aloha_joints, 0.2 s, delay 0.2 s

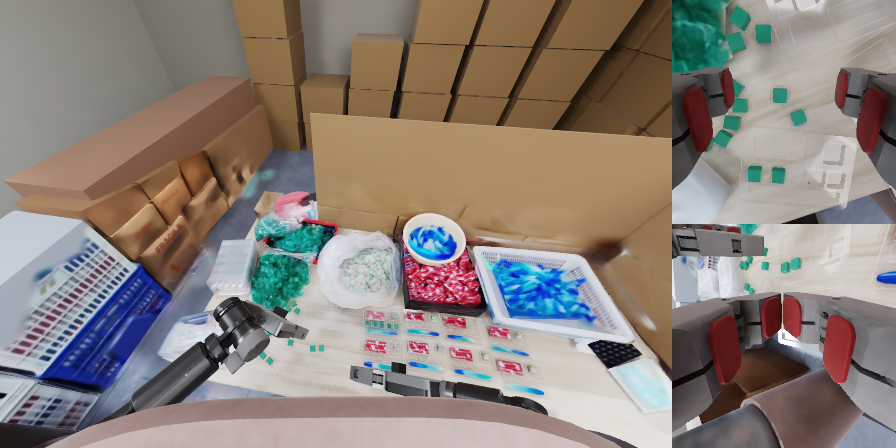R joints -121 63 -149 110 -7 -21 -115, 225 -59 132, 26 73 -63, 3 -66 -75, 11. L joints -86 -108 134 -81 19 74 -17, 390 163 58, 26 -15 -95, -50 -86 0, 106. Torso joints 249. Base. Camera 79 -1 943, 68 -1 -73, -1 -100 1
[-1.503, -1.881, 2.343, -1.418, 0.338, 1.293, -0.295, 1.00, -2.105, 1.094, -2.609, 1.914, -0.127, -0.374, -2.010, 0.10, 0.249, 0.000, 0.000, 0.000]

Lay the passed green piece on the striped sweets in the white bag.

[-1.512, -1.871, 2.357, -1.410, 0.333, 1.288, -0.306, 0.63, -2.105, 1.094, -2.609, 1.914, -0.127, -0.374, -2.010, 0.10, 0.249, 0.000, 0.000, 0.000]
